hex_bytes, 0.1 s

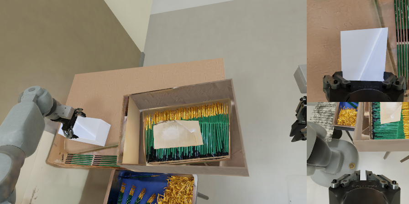R 105 623 176, -34 93 -12, -1 12 99, 14. L -669 793 368, -13 99 3, -26 0 -96, 90. Camera 858, -34 83 45, 92 38 0

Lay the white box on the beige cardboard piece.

800800800800800800DA97F480678F80080080030D
